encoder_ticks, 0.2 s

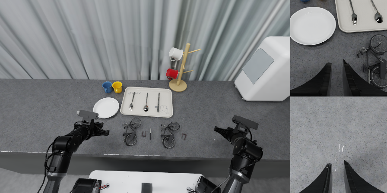R joints -32 48 -58 7 59 -5, 213 -407 196, 65 -33 -69, -46 -89 0, 14. L joints -5 50 -58 -10 53 10, 244 246 194, 71 -15 -69, -21 -98 0, 17. Camera -82 6 804, 65 1 -76, 1 -100 0
1679,2592,1383,2132,2723,1988,14,1995,2622,1389,1929,2647,2160,17

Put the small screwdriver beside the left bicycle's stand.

done
